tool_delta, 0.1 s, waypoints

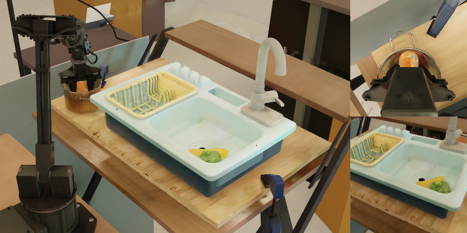R -227 619 1087, -6 97 25, 96 -1 27, 31. Camera 665, 0 54 84, 100 -1 0

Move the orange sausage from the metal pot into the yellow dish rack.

R515501442500486506469
